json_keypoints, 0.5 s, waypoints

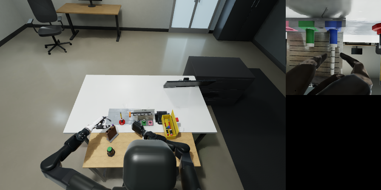R 556 80 84, 93 2 -36, -3 100 -3, 27, tips 5 98 176, 6 144 192, -8 97 125, -27 96 127, -46 98 126. L 466 281 221, 1 -99 -16, 99 -1 16, 30, tips 37 97 157, 40 150 167, 39 104 106, 57 107 99, 74 111 95. Camera -47 37 1144, 66 0 -75, 3 -100 3
{"right": {"points": [444.3, 78.2, 127.5, 556.8, 56.8, 84.8, 555.5, 103.6, 83.5], "thumb": [4.9, 97.6, 176.3], "index": [5.9, 143.6, 192.4], "middle": [-7.5, 96.7, 125.4], "ring": [-27.0, 96.2, 126.8], "little": [-46.2, 98.4, 125.6]}, "left": {"points": [464.3, 399.3, 240.2, 490.6, 280.6, 224.9, 441.5, 281.2, 217.1], "thumb": [36.6, 96.9, 156.9], "index": [39.5, 150.3, 166.7], "middle": [38.5, 104.0, 105.5], "ring": [57.4, 106.6, 99.3], "little": [73.6, 110.8, 94.7]}}

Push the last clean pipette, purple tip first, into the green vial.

{"right": {"points": [428.0, 12.4, 195.1, 524.6, -23.8, 128.0, 529.9, 31.3, 128.7], "index": [5.8, 144.8, 192.7]}, "left": {"points": [466.1, 414.6, 159.0, 508.6, 299.1, 158.6, 453.8, 292.1, 158.8], "thumb": [36.6, 97.0, 156.9], "index": [39.5, 149.9, 166.7]}}
